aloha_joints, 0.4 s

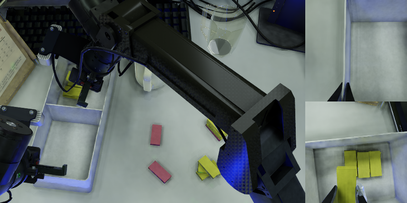R joints 41 141 136 -57 -11 -34, 417 105 90, 18 44 -88, 97 -23 8, 19. L joints -32 66 33 -21 -16 -19, 260 189 60, 56 -8 -83, -14 -99 0, 2. Camera -5 -5 711, 51 -4 -86, -1 -100 4
[-0.564, 1.158, 0.571, -0.371, -0.273, -0.339, 0.02, 0.719, 2.465, 2.376, -1.002, -0.197, -0.594, 0.21]

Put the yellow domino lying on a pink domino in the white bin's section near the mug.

[-0.564, 1.158, 0.571, -0.371, -0.273, -0.339, 0.00, 0.716, 2.529, 2.409, -0.967, -0.218, -0.599, 0.08]
